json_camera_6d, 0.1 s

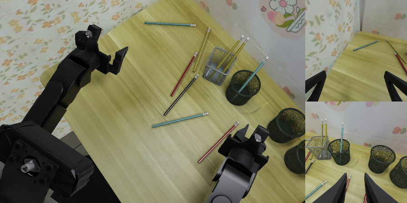R 252 77 758, 48 -57 66, 85 50 -18, 29. L -122 -173 870, 48 -60 64, 85 49 -18, 99. Base. Camera 908, 0 -35 -94
{"right": {"position": [0.252, 0.077, 0.758], "rotation": [0.228, -0.649, -0.726, 0.846, 0.501, -0.182], "gripper": 0.029}, "left": {"position": [-0.122, -0.173, 0.870], "rotation": [0.205, -0.627, -0.752, 0.852, 0.492, -0.178], "gripper": 0.099}, "base": [0.000, 0.000, 0.000]}

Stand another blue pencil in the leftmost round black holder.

{"right": {"position": [0.252, 0.077, 0.759], "rotation": [0.228, -0.649, -0.726, 0.846, 0.501, -0.182], "gripper": 0.030}, "left": {"position": [-0.122, -0.173, 0.870], "rotation": [0.204, -0.627, -0.752, 0.852, 0.492, -0.178], "gripper": 0.099}, "base": [0.010, -0.002, -0.005]}
